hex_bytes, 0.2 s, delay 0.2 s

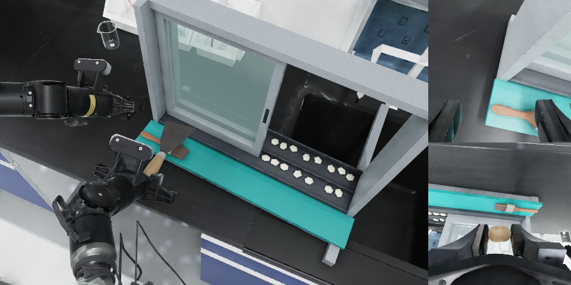R -108 654 333, 28 73 63, -93 5 35, 26. L -186 651 510, 38 74 56, 92 -26 -29, 55. Camera 817, 3 84 54, 100 -4 0

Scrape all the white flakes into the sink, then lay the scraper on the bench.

7F37EB80180C801812FFF87887090A8059569126F2
